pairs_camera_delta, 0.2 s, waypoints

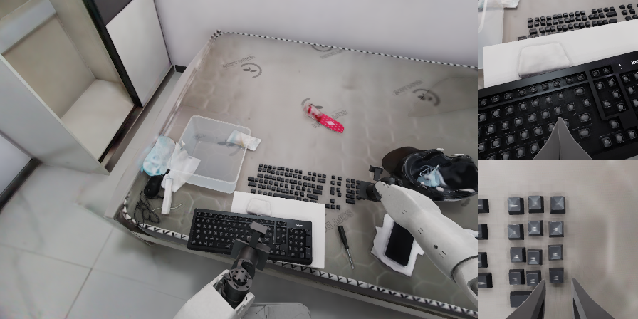R 528 144 1003, 8 21 97, 97 21 -13, 22. L 54 247 752, 29 -27 92, 92 33 -20, 0. Base. Camera 970, 1 -54 -84

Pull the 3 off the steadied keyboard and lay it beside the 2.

R: position x=-2 y=-9 z=-24 rotation rx=+0.1 ry=+0.1 rz=+0.2 grip=-1 | L: position x=+0 y=+0 z=+1 rotation rx=+0.0 ry=-0.1 rz=-0.2 | base forward=+0 left=+0 turn_left=+0.0
